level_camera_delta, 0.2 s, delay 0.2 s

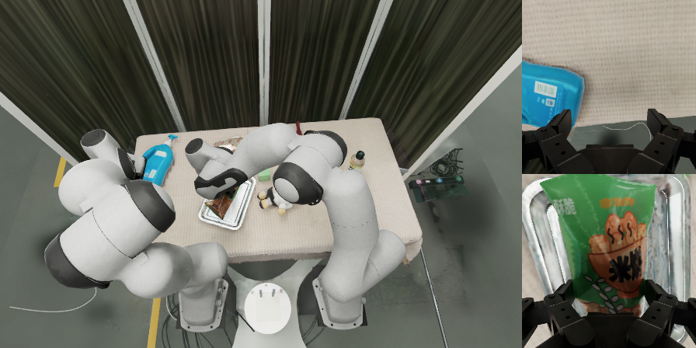R -174 1132 525, 18 98 -8, 88 -20 -43, 78. L -487 998 486, -2 100 0, -1 0 -100, 85. Camera 1168, -1 88 48, 100 1 0

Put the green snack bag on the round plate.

R502429495499500499499 L500500500500500500500
